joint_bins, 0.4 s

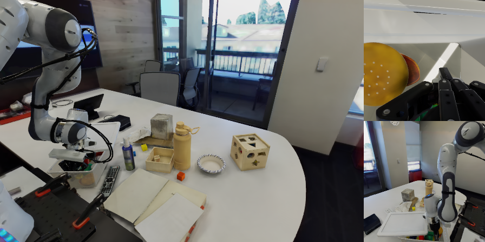R joints 12 48 16 -136 -9 168 -1, 296 253 21, -31 6 -95, -52 83 22, 0. Camera -8 -532 643, 78 45 -44, 49 -87 -1

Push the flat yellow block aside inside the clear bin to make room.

128 129 127 123 130 148 125 1
